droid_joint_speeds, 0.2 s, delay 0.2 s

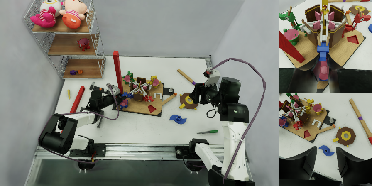R joints -5 52 72 -58 -22 -10, 230 -267 299, 77 30 -56, 32 -95 -7, 48. L joints -18 78 20 46 36 7, 303 111 123, 58 -80 -16, -81 -59 1, 15. Camera -160 31 953, 51 -2 -86, 1 -100 3

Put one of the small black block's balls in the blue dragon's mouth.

[0.00, 0.00, 0.00, 0.00, 0.00, 0.00, 0.44, -0.01, 0.01, -0.01, 0.03, -0.01, 0.00, 1.00]
